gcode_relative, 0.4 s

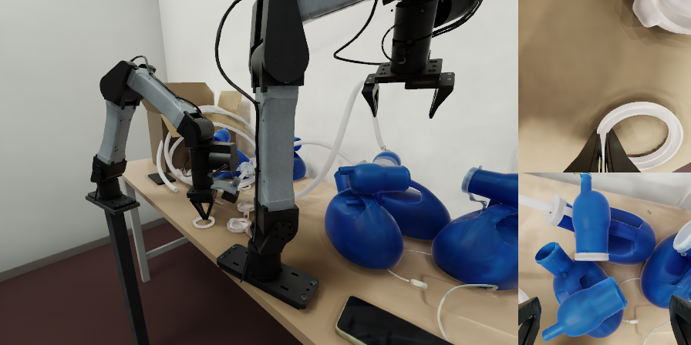R 270 -474 308, 46 0 -89, 1 -100 1, 98. L 96 -45 13, 0 -1 -100, -84 -55 0, 6. Camera -312 -514 333, 78 54 -30, 57 -82 0

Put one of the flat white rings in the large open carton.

T2 G91 G1 X10.3 Y27.7 Z44.4 A1.5 B-2.1 C9.0 S0.0
